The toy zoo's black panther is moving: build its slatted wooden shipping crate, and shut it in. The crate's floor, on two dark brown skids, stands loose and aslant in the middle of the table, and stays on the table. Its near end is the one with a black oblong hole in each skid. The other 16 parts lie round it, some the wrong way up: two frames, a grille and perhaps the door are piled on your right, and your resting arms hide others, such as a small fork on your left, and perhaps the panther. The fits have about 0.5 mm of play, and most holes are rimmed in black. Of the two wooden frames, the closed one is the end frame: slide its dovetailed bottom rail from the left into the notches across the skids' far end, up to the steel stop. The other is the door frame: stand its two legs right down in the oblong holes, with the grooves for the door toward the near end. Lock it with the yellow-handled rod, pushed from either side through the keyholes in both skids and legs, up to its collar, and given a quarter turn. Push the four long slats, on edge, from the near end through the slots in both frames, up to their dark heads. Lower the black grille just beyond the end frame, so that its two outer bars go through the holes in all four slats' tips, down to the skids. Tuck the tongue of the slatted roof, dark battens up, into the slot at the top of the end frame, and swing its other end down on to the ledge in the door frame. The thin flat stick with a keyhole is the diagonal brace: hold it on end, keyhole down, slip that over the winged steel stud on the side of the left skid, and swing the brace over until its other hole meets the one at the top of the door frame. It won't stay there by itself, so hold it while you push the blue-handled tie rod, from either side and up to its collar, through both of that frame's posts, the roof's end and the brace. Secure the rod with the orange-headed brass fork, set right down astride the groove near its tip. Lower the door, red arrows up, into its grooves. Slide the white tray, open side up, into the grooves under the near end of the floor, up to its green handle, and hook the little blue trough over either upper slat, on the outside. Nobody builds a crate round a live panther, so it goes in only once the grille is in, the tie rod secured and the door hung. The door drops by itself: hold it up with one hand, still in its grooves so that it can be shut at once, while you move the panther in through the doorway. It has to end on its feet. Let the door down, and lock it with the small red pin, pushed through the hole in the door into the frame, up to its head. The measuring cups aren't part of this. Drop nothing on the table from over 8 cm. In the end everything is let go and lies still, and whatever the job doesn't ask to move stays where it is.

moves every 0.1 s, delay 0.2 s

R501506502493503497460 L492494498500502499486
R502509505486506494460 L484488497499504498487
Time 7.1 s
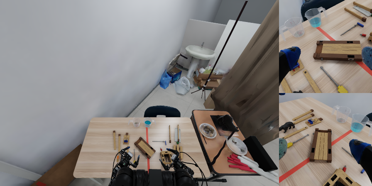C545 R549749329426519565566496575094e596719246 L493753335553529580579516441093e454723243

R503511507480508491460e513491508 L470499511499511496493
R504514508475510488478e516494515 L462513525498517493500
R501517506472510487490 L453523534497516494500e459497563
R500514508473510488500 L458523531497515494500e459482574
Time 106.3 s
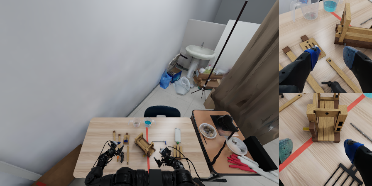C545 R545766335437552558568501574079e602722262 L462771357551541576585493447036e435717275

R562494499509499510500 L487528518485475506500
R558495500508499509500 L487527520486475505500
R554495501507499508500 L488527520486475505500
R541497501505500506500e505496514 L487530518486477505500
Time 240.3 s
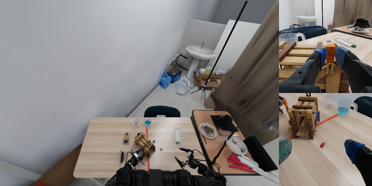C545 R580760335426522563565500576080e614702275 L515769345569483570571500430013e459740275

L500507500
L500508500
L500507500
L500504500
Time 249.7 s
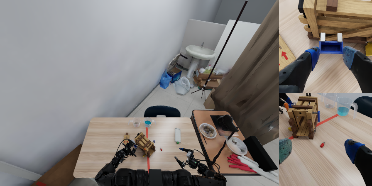C545 R580760335426522563565500576080e614702275 L494784355553565554572500430035e445729282

L504500503
L499503499
L499502498
hold
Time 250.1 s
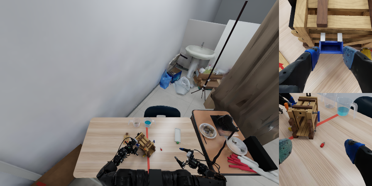C545 R580760335426522563565500576080e614702275 L497783358553565554571500430035e446730285

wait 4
L502501502
L505501505
L506500507
L507499507
L504499505
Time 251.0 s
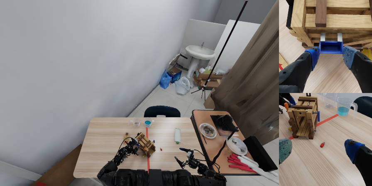C545 R580760335426522563565500576080e614702275 L498784358553566553571500429035e447731286

L503500504
L502501505
L503503503
L502504502
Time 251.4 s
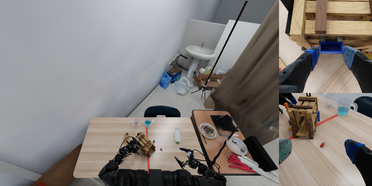C545 R580760335426522563565500576080e614702275 L499784360553566553571500429035e448732287

L501505501
L500505501
L500503501
hold
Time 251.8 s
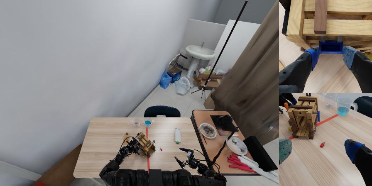C545 R580760335426522563565500576080e614702275 L500786360553566553571500429035e449732288

hold
hold
L500500500500500500514
L500500500500500500509
L500500500500500500507
